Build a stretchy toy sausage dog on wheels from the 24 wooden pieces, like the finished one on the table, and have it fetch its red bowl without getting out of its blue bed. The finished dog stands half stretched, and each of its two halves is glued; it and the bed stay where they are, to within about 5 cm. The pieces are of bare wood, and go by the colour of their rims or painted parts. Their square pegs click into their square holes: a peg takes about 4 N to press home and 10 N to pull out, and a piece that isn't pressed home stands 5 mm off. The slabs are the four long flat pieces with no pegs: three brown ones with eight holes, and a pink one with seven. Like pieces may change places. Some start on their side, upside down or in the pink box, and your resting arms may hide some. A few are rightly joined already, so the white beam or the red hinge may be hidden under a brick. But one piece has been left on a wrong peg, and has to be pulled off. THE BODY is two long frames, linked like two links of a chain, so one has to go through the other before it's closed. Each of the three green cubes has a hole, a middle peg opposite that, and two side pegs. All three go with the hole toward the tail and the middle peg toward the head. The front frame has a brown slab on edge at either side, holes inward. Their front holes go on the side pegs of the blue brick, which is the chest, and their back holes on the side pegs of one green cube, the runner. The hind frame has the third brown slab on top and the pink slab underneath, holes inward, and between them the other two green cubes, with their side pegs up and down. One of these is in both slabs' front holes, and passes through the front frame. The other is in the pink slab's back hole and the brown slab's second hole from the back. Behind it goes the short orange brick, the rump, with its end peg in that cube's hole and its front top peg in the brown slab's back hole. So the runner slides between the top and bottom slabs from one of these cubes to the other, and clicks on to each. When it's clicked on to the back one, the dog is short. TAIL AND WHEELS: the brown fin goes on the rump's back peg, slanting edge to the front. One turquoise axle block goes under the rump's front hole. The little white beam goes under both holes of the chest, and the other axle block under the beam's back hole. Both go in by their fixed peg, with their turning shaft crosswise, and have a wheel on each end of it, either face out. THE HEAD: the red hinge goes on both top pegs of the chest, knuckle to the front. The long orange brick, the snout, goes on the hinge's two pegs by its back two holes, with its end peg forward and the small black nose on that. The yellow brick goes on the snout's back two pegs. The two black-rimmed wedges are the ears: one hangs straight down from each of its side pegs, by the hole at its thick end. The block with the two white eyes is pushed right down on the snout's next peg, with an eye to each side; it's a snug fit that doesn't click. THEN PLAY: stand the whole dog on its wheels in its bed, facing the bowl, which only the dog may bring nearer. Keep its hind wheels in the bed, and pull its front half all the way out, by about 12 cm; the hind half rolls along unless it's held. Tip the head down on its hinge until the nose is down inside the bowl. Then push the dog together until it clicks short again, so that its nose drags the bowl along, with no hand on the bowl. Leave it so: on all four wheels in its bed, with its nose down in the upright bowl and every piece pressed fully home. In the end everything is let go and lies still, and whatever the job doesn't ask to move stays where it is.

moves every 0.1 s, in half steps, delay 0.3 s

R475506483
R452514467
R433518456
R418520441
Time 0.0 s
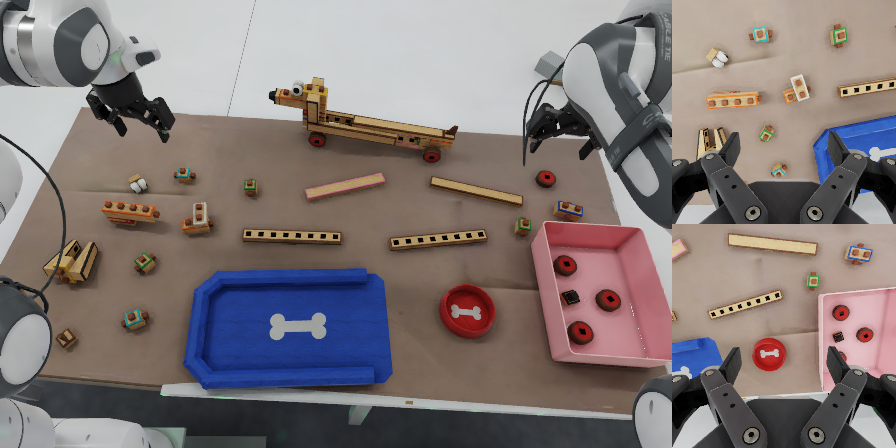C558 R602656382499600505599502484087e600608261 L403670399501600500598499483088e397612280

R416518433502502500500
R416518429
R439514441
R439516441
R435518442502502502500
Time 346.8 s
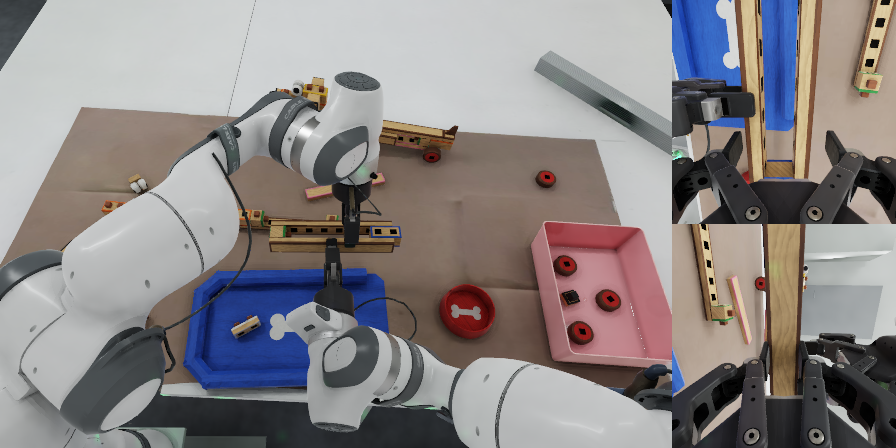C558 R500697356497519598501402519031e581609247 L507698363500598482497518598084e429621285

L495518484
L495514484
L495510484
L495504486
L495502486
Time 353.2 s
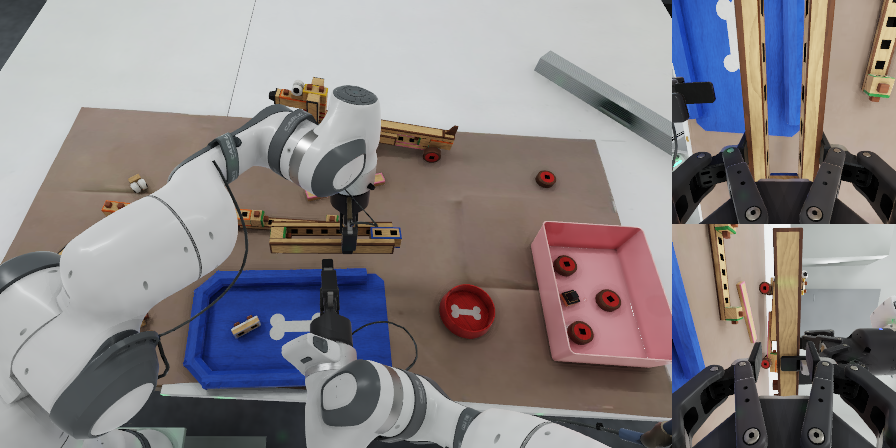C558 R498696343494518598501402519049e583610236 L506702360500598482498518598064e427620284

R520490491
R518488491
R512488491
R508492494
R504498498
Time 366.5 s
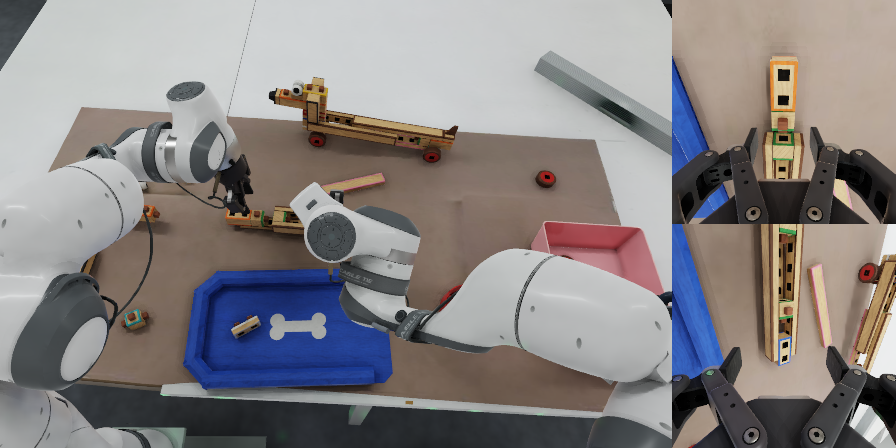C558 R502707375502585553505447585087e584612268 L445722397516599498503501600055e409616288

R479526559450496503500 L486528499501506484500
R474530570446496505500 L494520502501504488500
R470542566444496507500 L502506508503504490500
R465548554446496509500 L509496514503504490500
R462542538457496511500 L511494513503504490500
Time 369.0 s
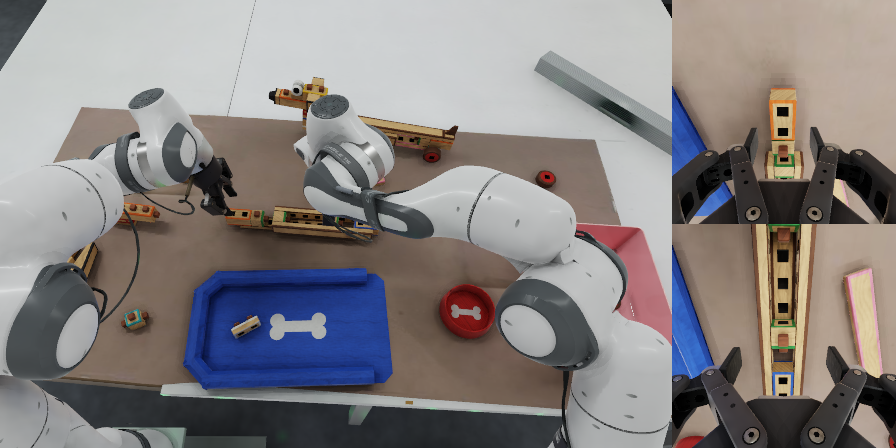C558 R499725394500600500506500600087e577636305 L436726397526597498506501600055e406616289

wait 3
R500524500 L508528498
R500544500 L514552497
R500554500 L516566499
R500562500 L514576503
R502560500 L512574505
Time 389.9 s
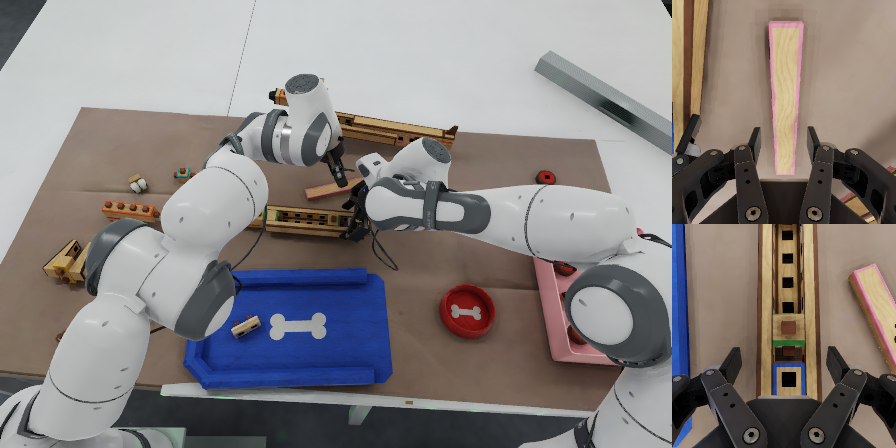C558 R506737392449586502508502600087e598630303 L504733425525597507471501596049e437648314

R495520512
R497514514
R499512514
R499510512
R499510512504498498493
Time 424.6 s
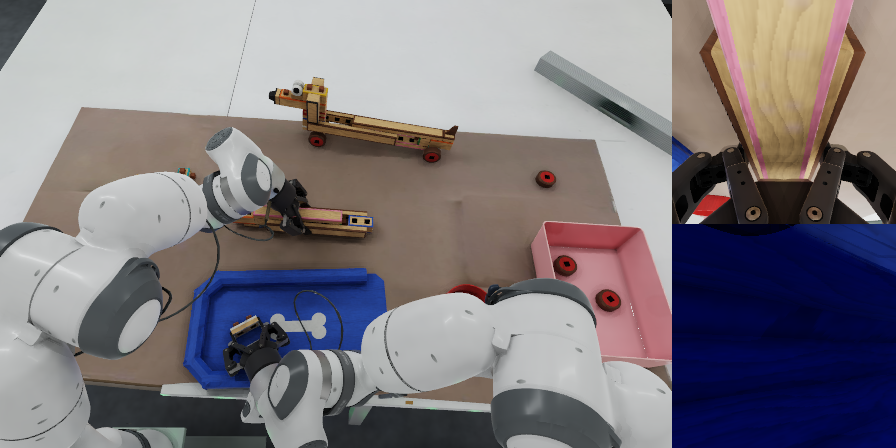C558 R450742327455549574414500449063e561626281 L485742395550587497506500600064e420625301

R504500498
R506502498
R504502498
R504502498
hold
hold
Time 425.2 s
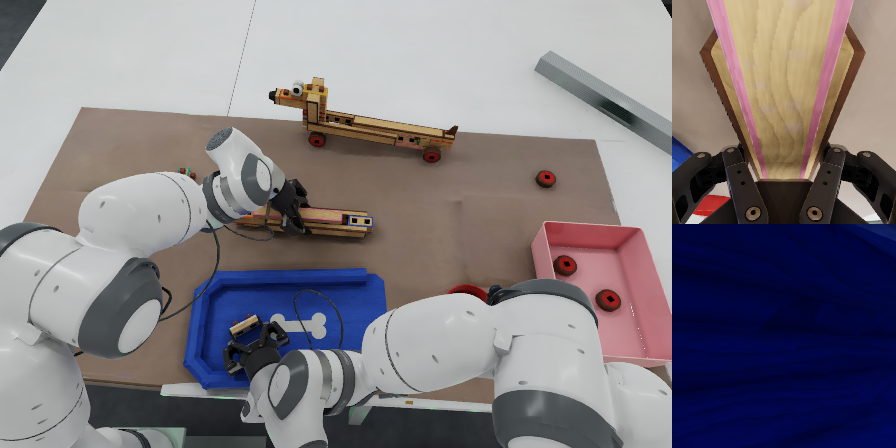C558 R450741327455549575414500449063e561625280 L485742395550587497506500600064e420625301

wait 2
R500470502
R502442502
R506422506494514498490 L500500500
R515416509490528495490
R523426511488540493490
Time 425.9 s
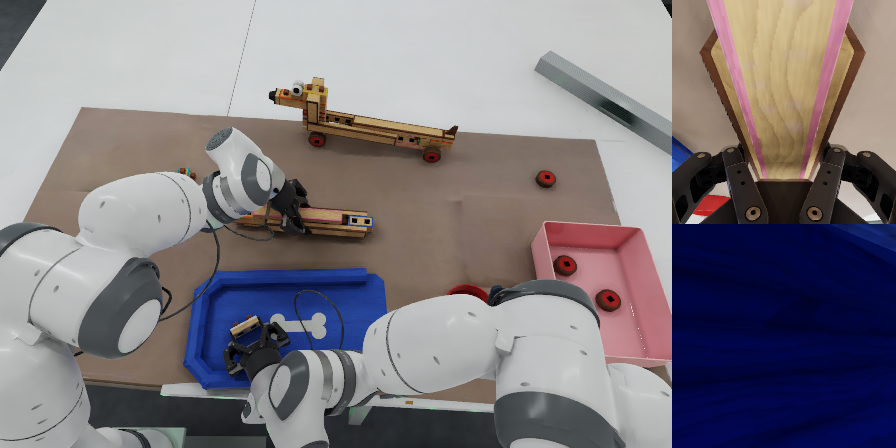C558 R450740327455549574415499448063e562624279 L485742395550587497506500600064e420625301

R525440513484544493490 L500502500
R531460518484546493490
R535474522482546493490 L500504500
R541486524482548495490 L500504500
R545490521480548495490 L500504500
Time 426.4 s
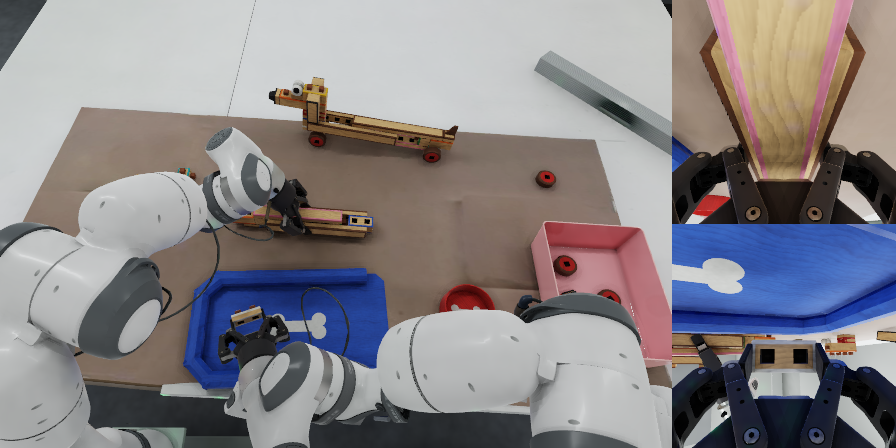C558 R455727329470555578406496467063e566619272 L485742395550587497506500600064e420625301

R549494521480548497490 L500506500
R553498519478548497490 L500506500
R557500521478548499490 L500506500
R559504521478548499490 L500506500
R561506520478548501490 L500506500
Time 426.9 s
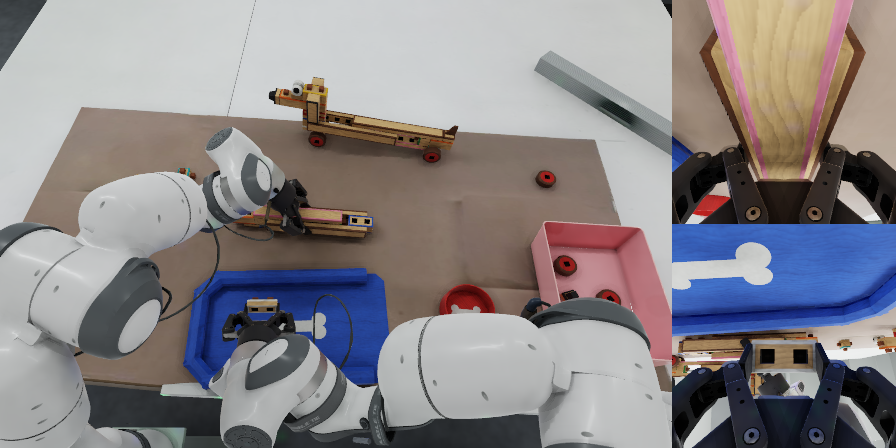C558 R463723333491562578400492495063e567617270 L485742395550587497506500600064e420625301

R563508518478548503490 L500506500
R563508516478550507490 L500506500
R563508516478552507490 L500506500
R563506516480552509490 L500506500
R563506514480552509490 L500506500
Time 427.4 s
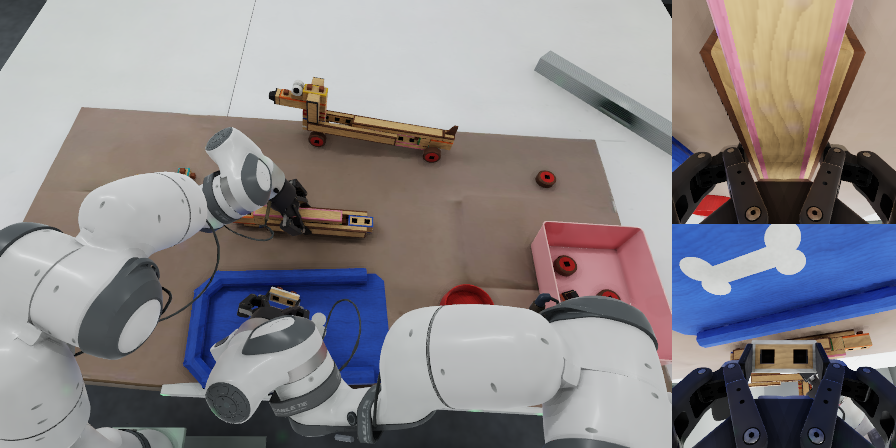C558 R474722337512571570404491526063e569617271 L485742395550587497506500600064e420625301

R563508514481552511490 L500506500
R563508512483550511490 L500506500
R563508512483550513490 L500506500
R563508510483550513490 L500506500
R563506510485552515490 L500506500
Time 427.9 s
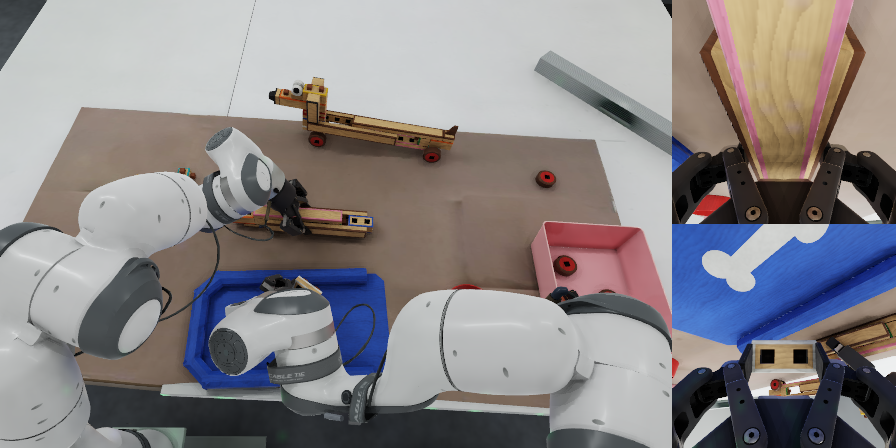C558 R487723341526578556418487556063e571616272 L485742395550587497506500600064e420625301

R563506508485552515490 L500506500
R562506506485550515490 L500506500
R562508506487550515490 L500506500
R564508504489550517490 L500506500
R566510502489550517490 L500506500
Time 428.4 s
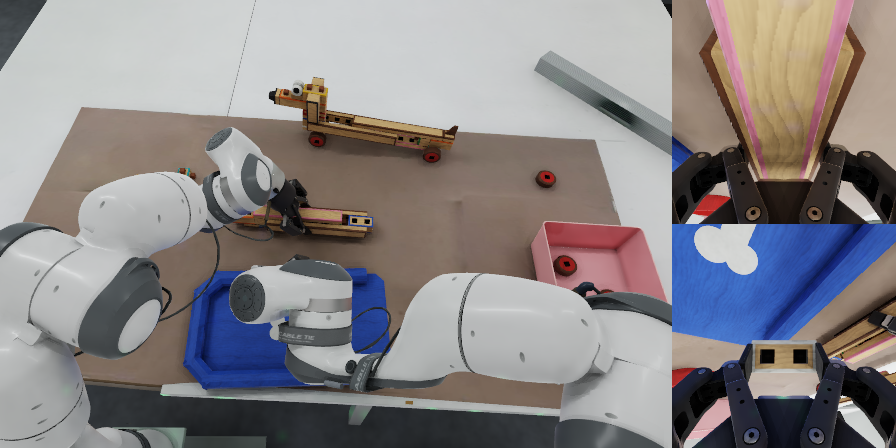C558 R498723346533585542441484579063e574615272 L485742395550586497506500600064e420625301

R566510502491550519490 L500506500
R562510502491548519490 L500506500
R562510502493548520490 L500506500
R560512503495548520490 L500506500
R560512503497548520490 L500506500
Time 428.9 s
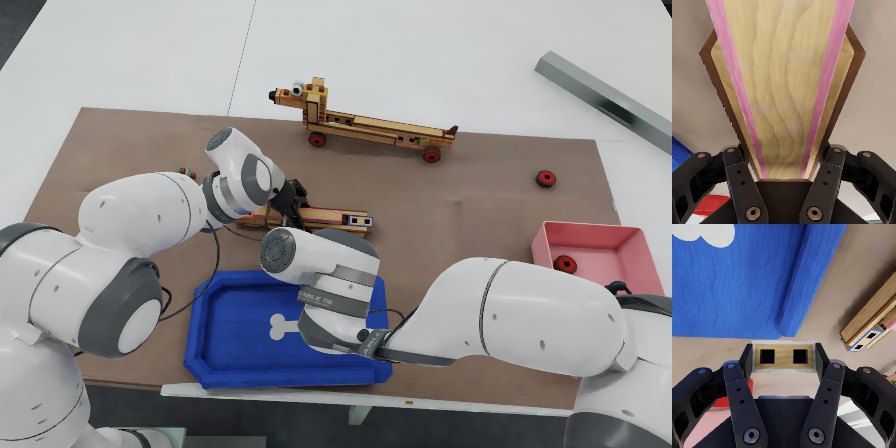C558 R512722351535590526475482595063e579614271 L485742395550586497506500600064e420625301

R558512503497548520490 L500506500
R554510505497548520490 L500506500
R548510507499548522490 L500506500
R539508512501548522490 L500506500
R531508514503548520490 L500506500
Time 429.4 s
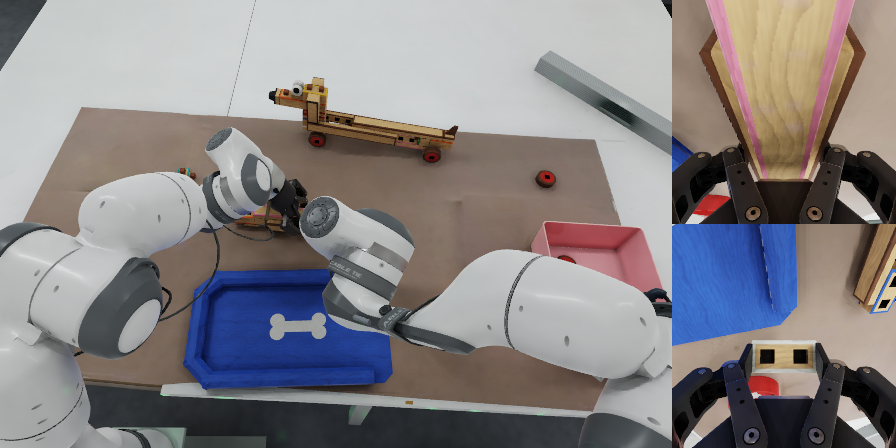C558 R524723355530594517508480598063e583612268 L485742395550586497506500600064e420625301

R521508517503548520490 L500506500
R511508521503548520490 L500506500
R500508528503548518490 L500506500
R492508533505548518490 L500506500
R478506541505548518490 L500506500
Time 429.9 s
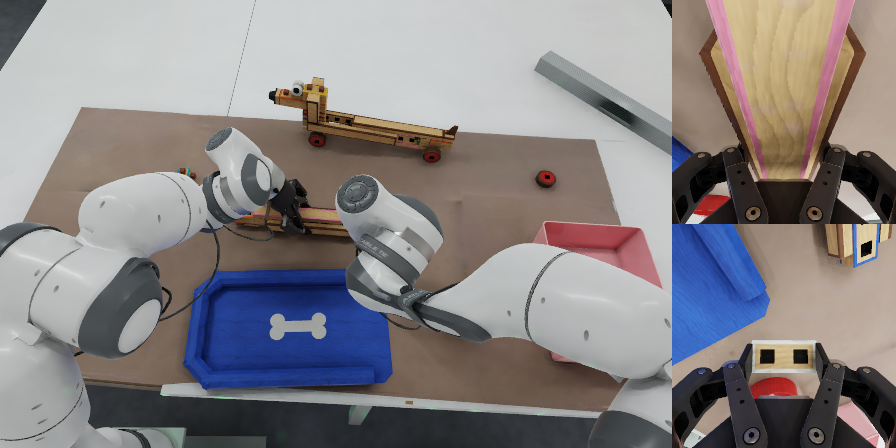C558 R532722360524596514540477589063e586611266 L485742395550586497506500600064e420625301

R465506548505548518490 L500506500
R455510557505548518490 L498506500
R450516563505548518490 L500506500
R446522567505548516490 L500506500
R446524571507548514490 L500506500
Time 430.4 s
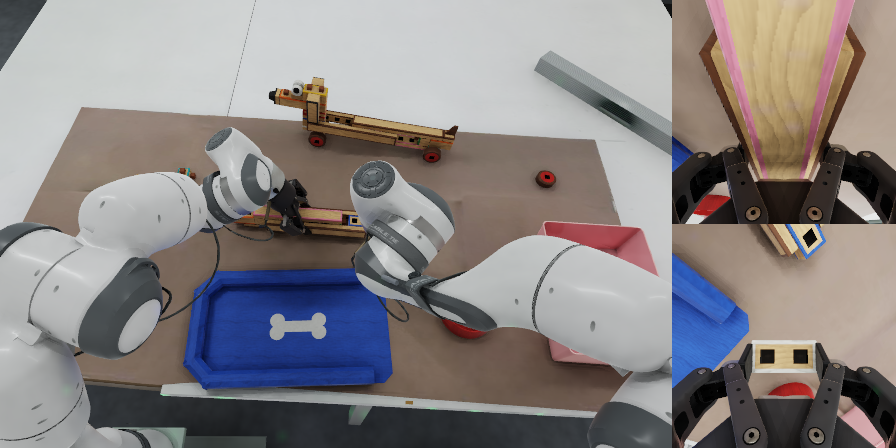C558 R534720367520597517568474569063e586611268 L485742395550586497506500600064e420625301

R446524573507548510490 L498506500
R448524575508546508490 L498506500
R450524575510546503490 L500506500
R454524575510546501490 L500506500
R458526571510548499490 L500506500
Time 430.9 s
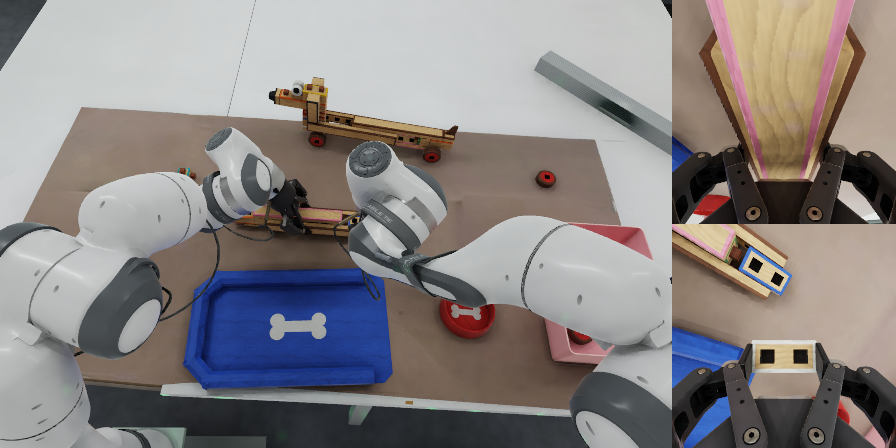C558 R528718377516597519589478541063e585614275 L485742395550586497506500600064e420625301

R460528570510548497490 L500506500
R469530554506532496490 L500506500
R473542546504526494490 L500506500
R476550537504522494490 L500506500
R480552531504520494490 L500506500
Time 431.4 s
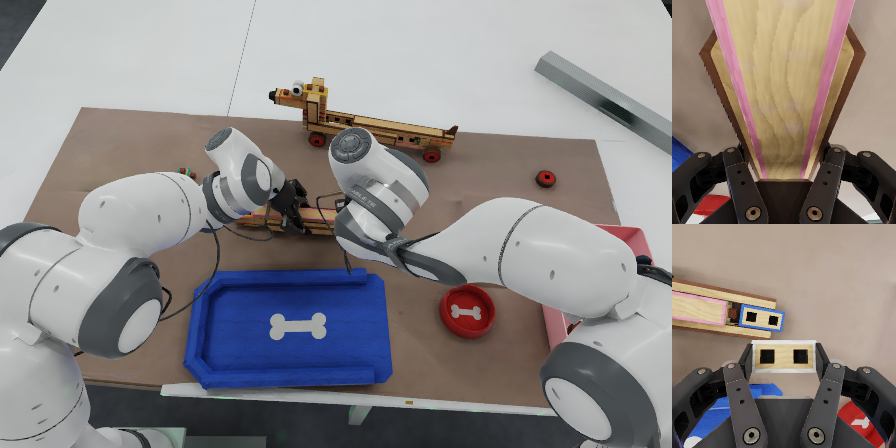C558 R523717388518595524597479509063e581618283 L485742395550586497506500600064e420625301

R481554525500512494490 L500506500
R485552519498506494490 L500506500
R487548515496502494490 L500506500
R489548513498500494490 L500506500
R489548513498498494490 L500506500
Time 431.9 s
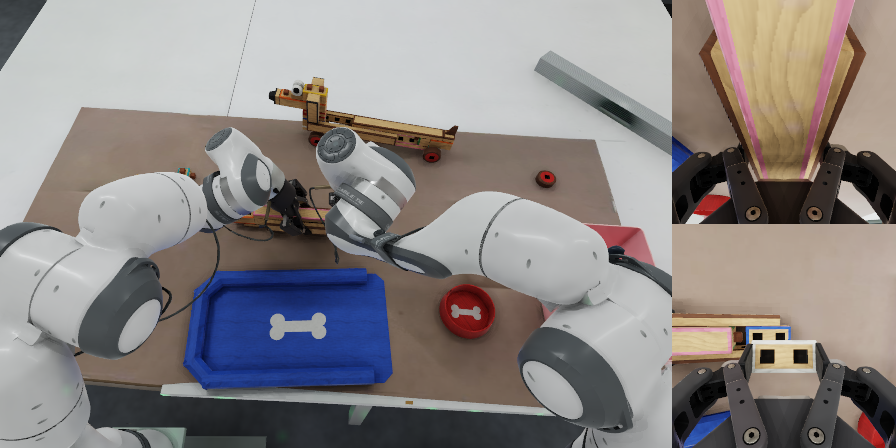C558 R520720392522594525598479495063e577621287 L485742395550586497506500600064e420625301

R487546513498498494490 L500506500
R487542513 L498506500
R487538513 L498506500
R487534513 L500506500
R487532513 L500506500
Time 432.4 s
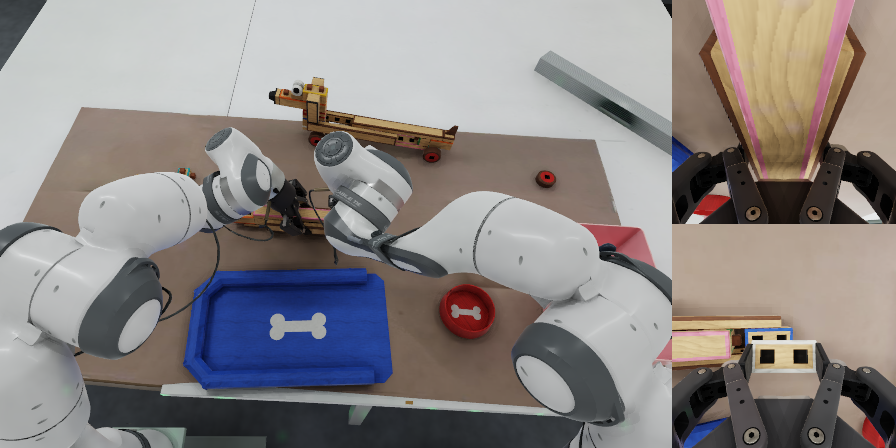C558 R520724393523594524597478494063e577623289 L485742395550586497506500600064e420625301

R487530513 L498506500
R490524509 L498506500
R496514506 L500506500
R500504502 L500506500
R504494500 L498506500
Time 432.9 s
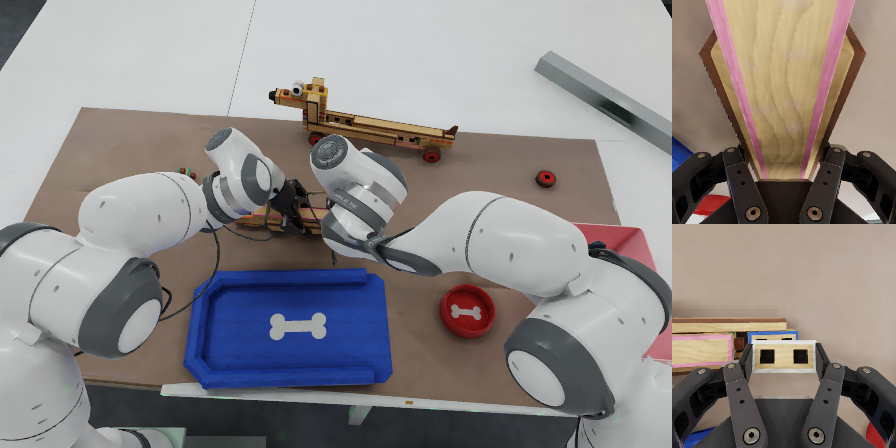C558 R519727393524594524597477495063e575624291 L485742395550586497506500600064e420625301

R504490496 L500506500
R506492494 L500506500
R506494492 L500506500
R506496492 L500506500
R504496492 L500506500
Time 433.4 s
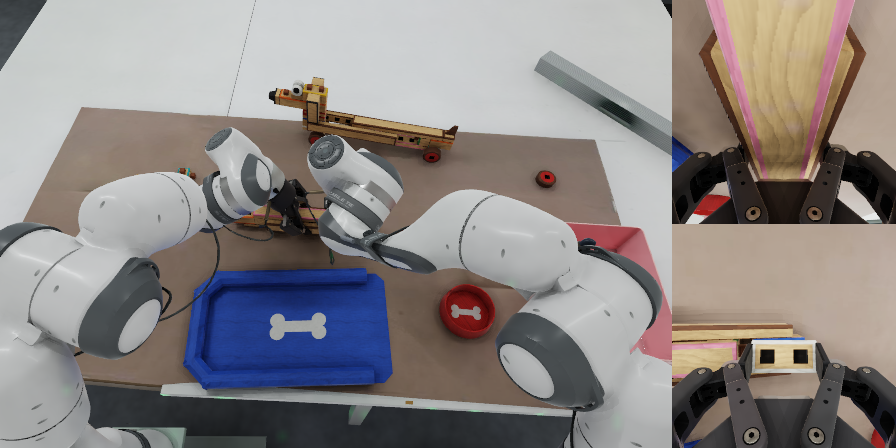C558 R518729395524594524597477495063e574626293 L485742395550586497506500600064e420625301

R504496494 L500506500
R504496494 L500506500
R504496494 L498506500
R504496494 L500506500
R504498494 L500506500
R502502494 L500506500
R502502494 L500506500
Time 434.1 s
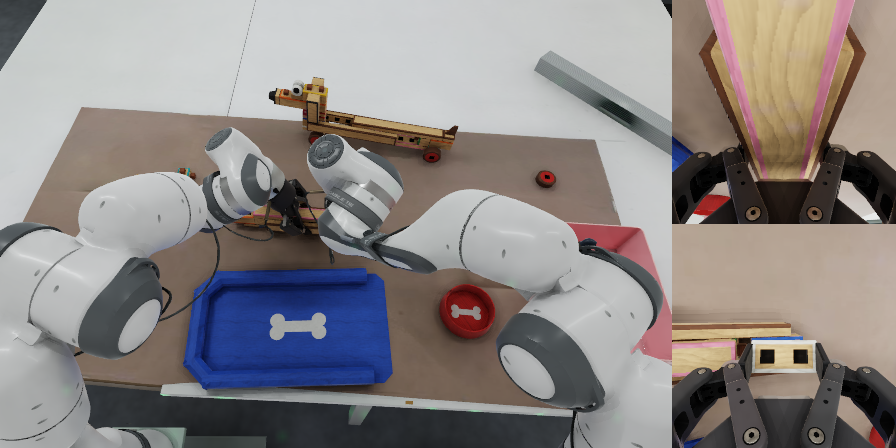C558 R518729395525594524597476495063e574626293 L485742395550586497506500600064e420625301

R500502496 L500506500
L500506500
L500506500
L498506500
L500506500
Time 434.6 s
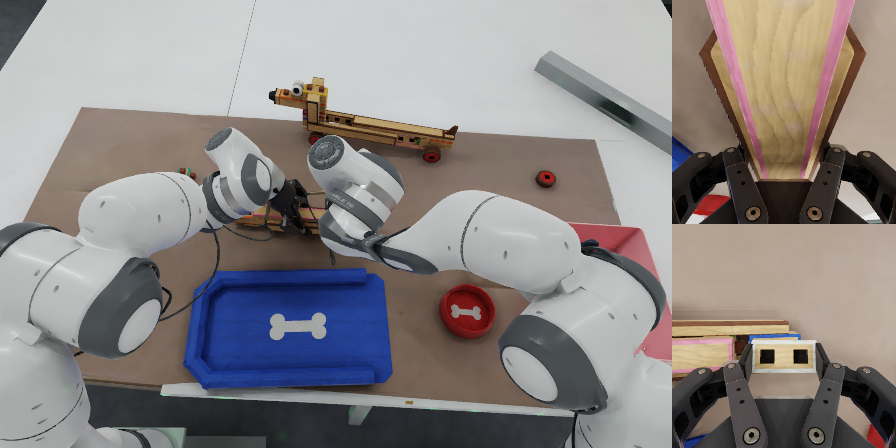C558 R519729394525594523597476495063e574626292 L485742395550586497506500600064e420625301

R498506502 L500506500
R498510504500496502490 L498506500
R498512504 L498506500
R500514504 L498506500
R500512506 L498506500
R502512508 L500506500
R502510508 L498506500
R503512510 L498506500
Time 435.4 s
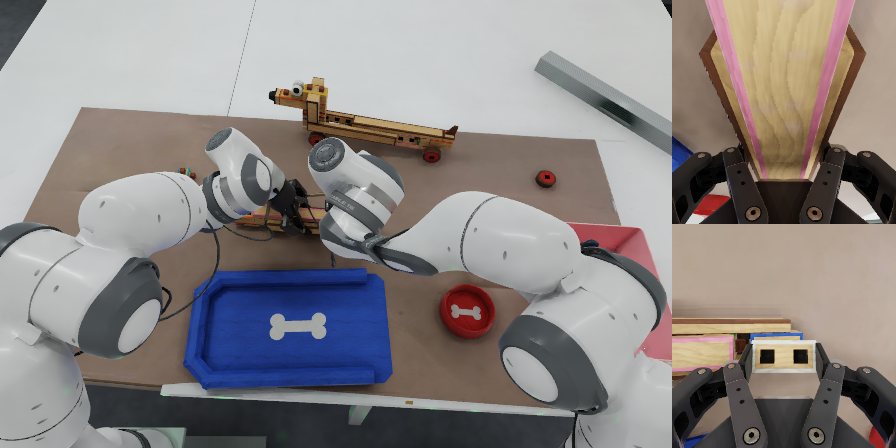C558 R519730394524594524597476495063e574626292 L485742395550586497506500600064e420625301

R503512510 L498506500
R503512512 L500506500
R503512512 L498506500
R503512512 L498506500
R503512512 L498506500
R503512512 L498506500
R503510510 L498506500
R502510508 L498506500
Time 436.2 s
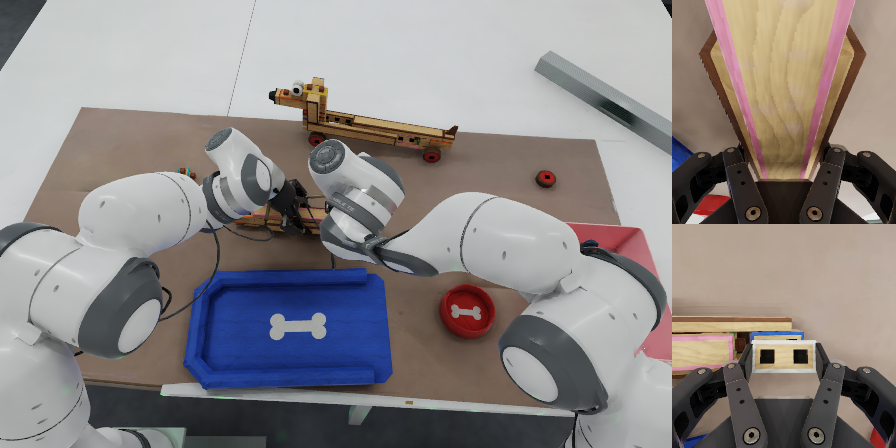C558 R519730393524594523597476496063e574626292 L485742395550586497506500600064e420625301

R500510506 L498506500
R500510506 L498506500
R498508504 L498506500
R498506504 L498506500
R492506504 L498506500
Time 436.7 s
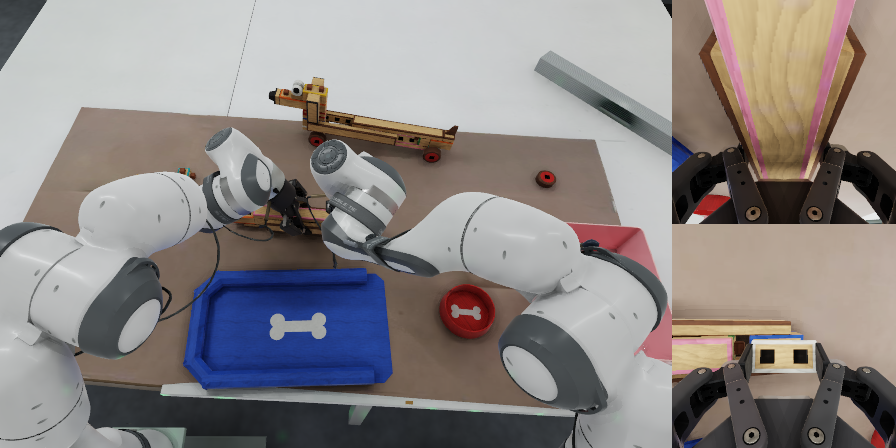C558 R519731394524594524597477496063e574626292 L485742395550586497506500600064e420625301

R484504505 L498506500
R478504505 L498506500
R470504506 L498506500
R472506504499502512490 L498506500
R476508503499504524490 L498506500
R482508499500506532490 L498506500
R487508491498508536490 L500506500
R489504487498506536490 L500506498
R489504487500506534490 L500506498
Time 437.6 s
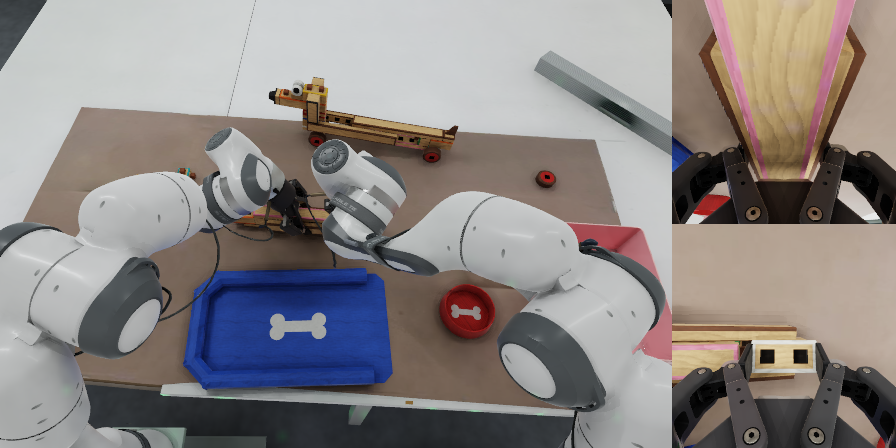C558 R518731396521594526598479497063e574626293 L485742395550586497506500600064e420625301

R494504492500506526490 L500506498
R496502498499504518490 L500506498
R496502500497504512490 L500506498
R494500506497504510490 L500506498
R495500512496504508490 L500506498
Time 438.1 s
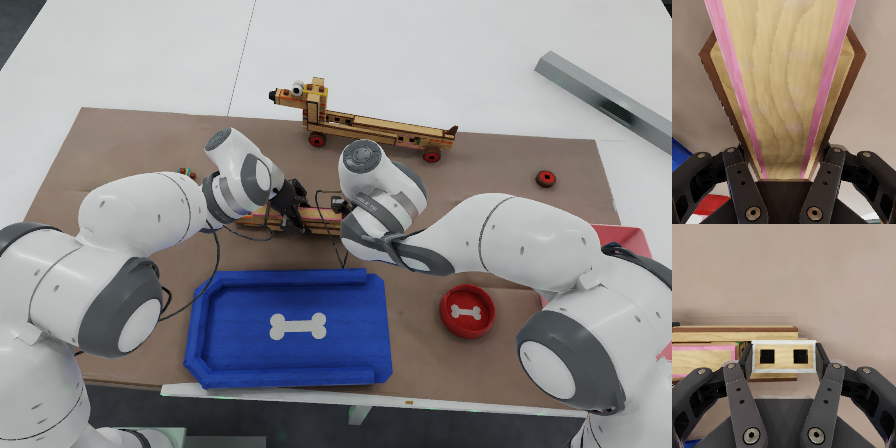C558 R518732396505596527600496494063e579623291 L485742396550586497506500600064e420625301

R495500512496504508490 L500506498
R497500512500498508490 L500506498
R497500510506494508490 L500506498
R494500508510490507490 L500506498
R494500506514488507490 L500506496
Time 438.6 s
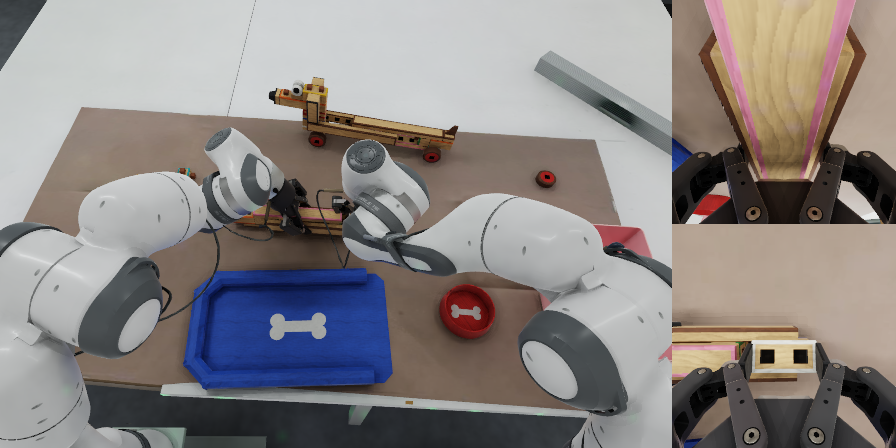C558 R518732396504596527600497495063e580623291 L485742396550586497506500600064e420625301

R496500504514490505490 L500506496
R496500502514492503490 L502506494
R496500500512502501490 L502506494
R498502500510512501490 L502506494
R500502500506520500490 L502506494
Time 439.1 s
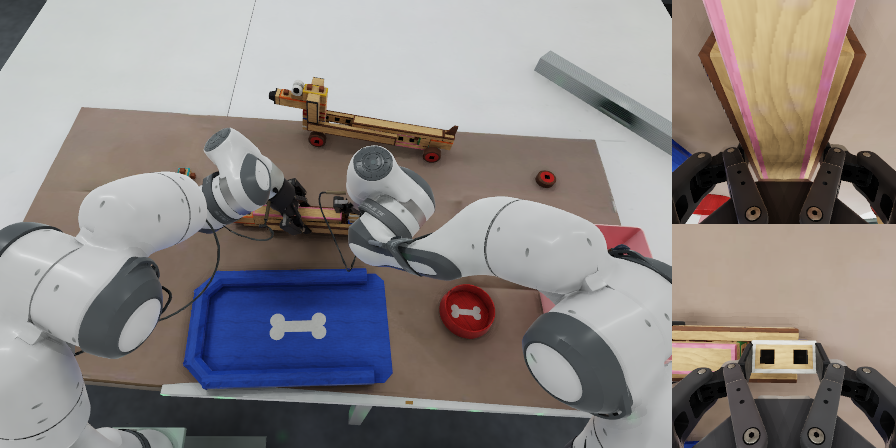C558 R518732397500595531600500497063e581622290 L485742396551586498505500600064e420625301

R500502500504524500490 L502506494
R500500500504524502490 L502506494
R500500500504526502490 L502506494
R500500500504520504490 L502506494
R498500500502516504490 L502506492
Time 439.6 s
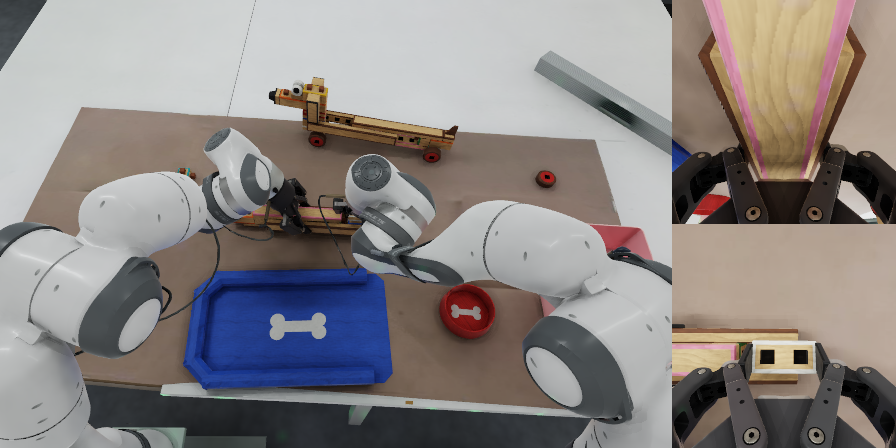C558 R518732397501593536600500496063e580622289 L485742396551586498505500600064e420625301

R498500498502508504490 L502506492
R498500498504502504490 L502506492
R498500498504502504490 L502506492
L502506492
L502506492
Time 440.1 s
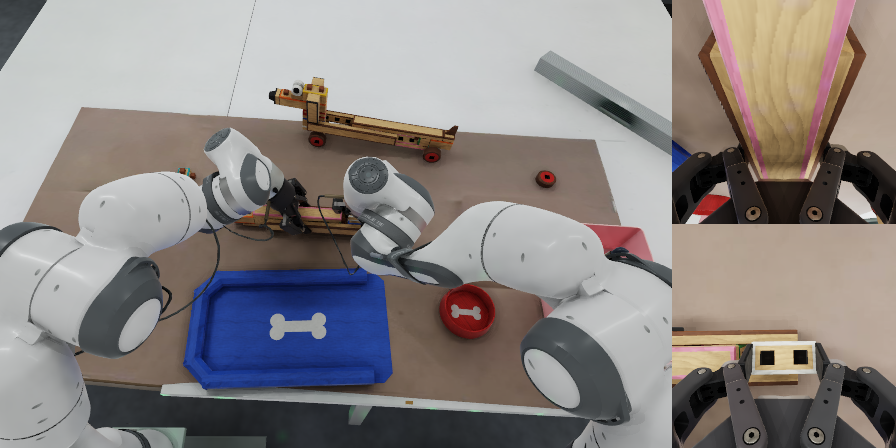C558 R518732397503593537600499493063e579622289 L485742396551586498505500600064e420625301

L502506492
L502506492
L502506492
L502506492
L502506492
R498502500506506502490 L502506492
R500506502510508501490 L502506492
R500508502512502503490 L502506492
R498508502512496503490 L502506492
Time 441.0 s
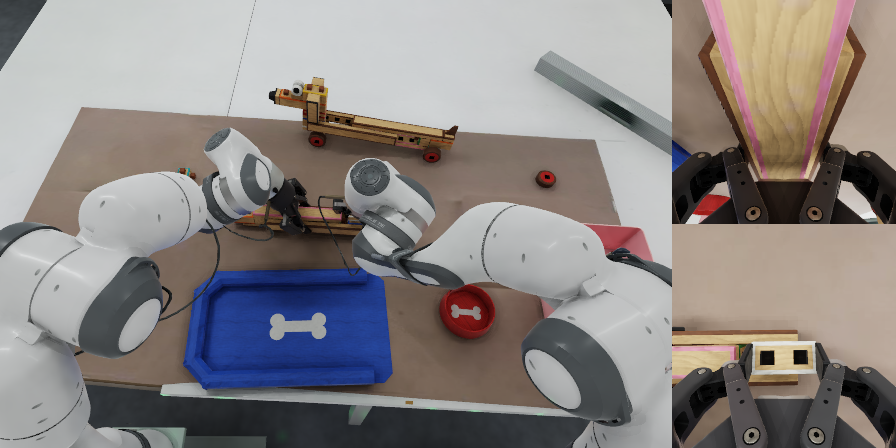C558 R518732397502593538600500494063e580621288 L485742396551586498505500600064e420625301

R500508502512500503490 L502506492
R500510502514504501490 L502506492
R500510500514504501490 L502506492
R500510500512504501490 L502506492
R500510500510504501490 L502506492
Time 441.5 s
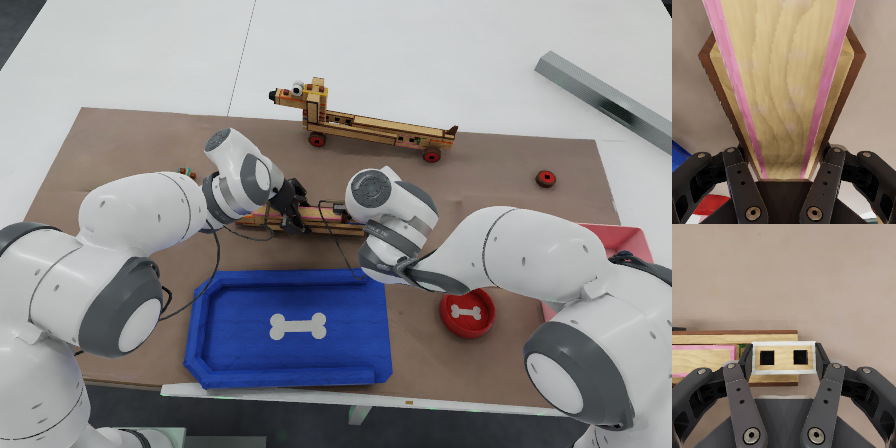C558 R518733397502590544600501494063e580621287 L485742396551586498505500600064e420625301

R500510500508504502490 L502506492
R500510500506504502490 L502506492
R500508502 L502506492
R500508502 L502506492
R500508502 L502506492
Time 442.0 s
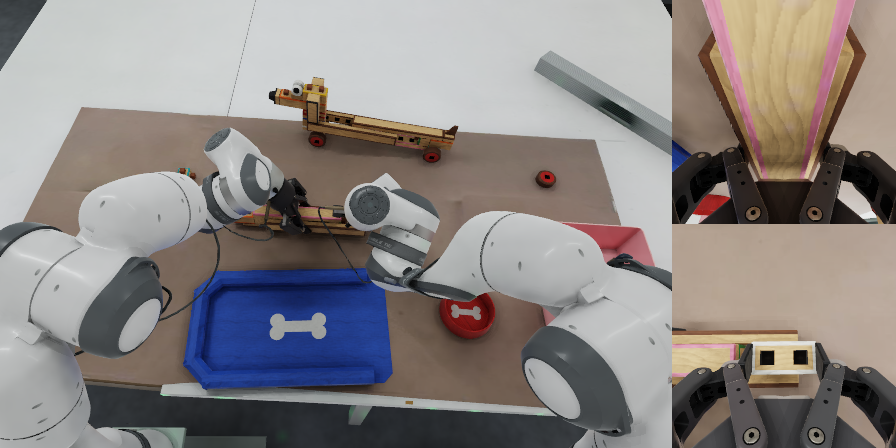C558 R518733397502587550600501494063e579620286 L485742396551586498505500600064e420625301

R500508502 L502506492
R500508502 L502506492
R500508502 L502506492
R500508502 L502506492
R502514498502502504490 L502506492
R506520494504500504490 L502506492
R506522492504500504490 L502506492
R507528490 L502506492
R511536487 L502506492
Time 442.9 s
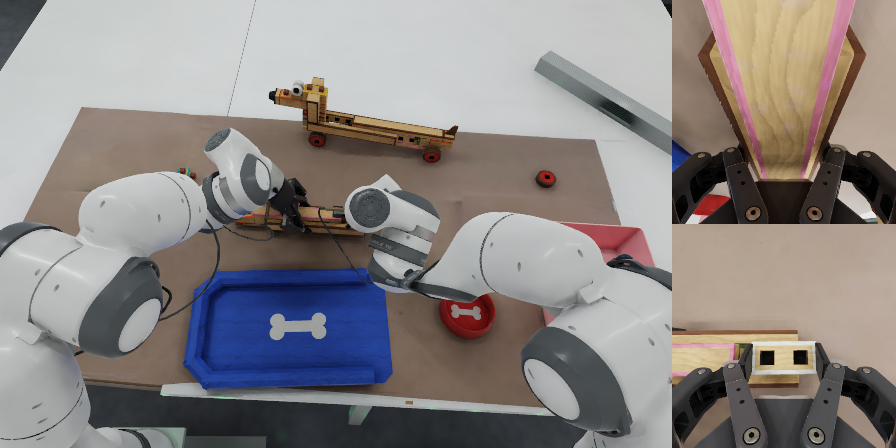C558 R518733397502586551600502494063e579620286 L485742396551586498505500600064e420625301

R513544483 L502506492
R513548483498502496490 L502506492
R517554479494502494490 L502506492
R519560477490504493490 L502506492
R519566475485504491490 L502506492
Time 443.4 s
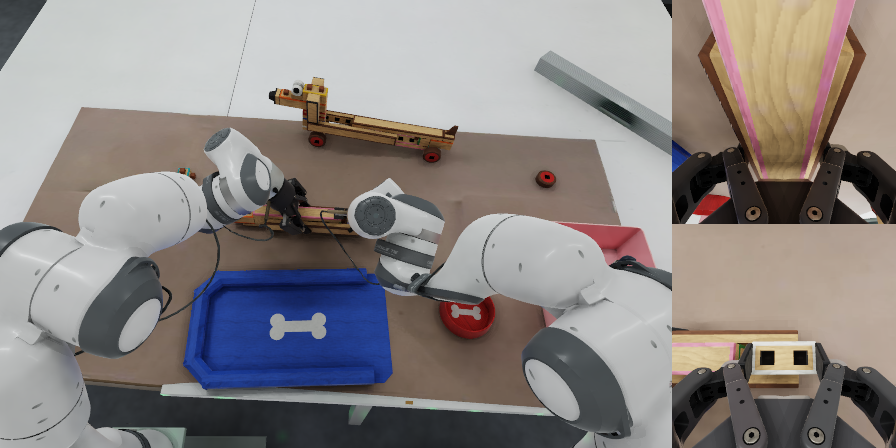C558 R518733397499584554600504495063e579620285 L485742396551586498505500600064e420625301

R521568475485504491490 L502506492
R520574473479504489490 L502506492
R522578471475504485490 L502506492
R524582471471504484490 L502506492
R524586469469504484490 L502506492
R524584469473504488490 L502506492
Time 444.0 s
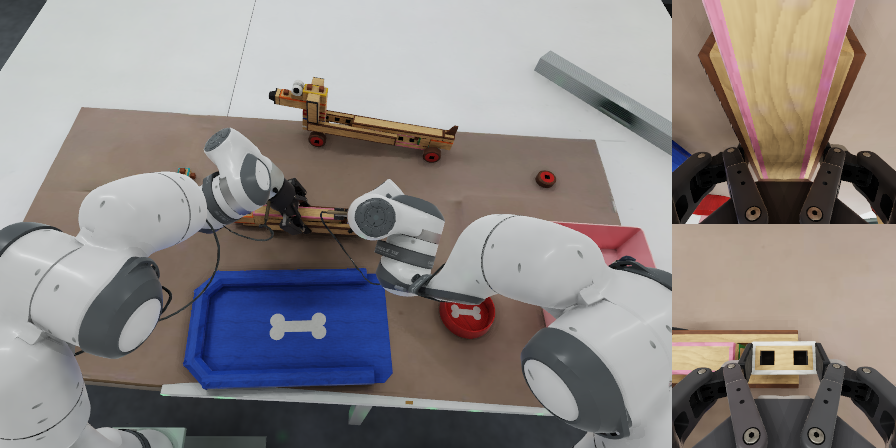C558 R518733397499584554600504495063e579620285 L485742396551586498505500600064e420625301

R524578471477504489490 L500506494
R524578471479506491490 L500506494
R524578471479506491490 L500506494
R524578471479506491490 L500506494
R524578471479506491490 L500506494
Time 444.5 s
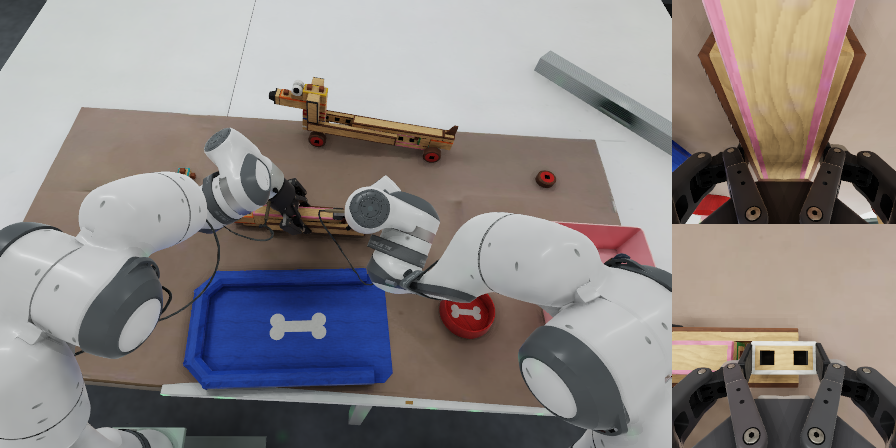C558 R518734397502586550600500495063e578620286 L485742396551586498505500600064e420625301

R524578471479506491490 L500506494
R524578471479506491490 L500506494
R522572473485504491490 L500506494
R521566475490504493490 L500506494
R519560477494504492490 L500506494
R517556479498504494490 L500506494
R515550481502502496490 L500506494
R500500500500500500490 L500506494
R500500500500500500490 L500506494
L500506494
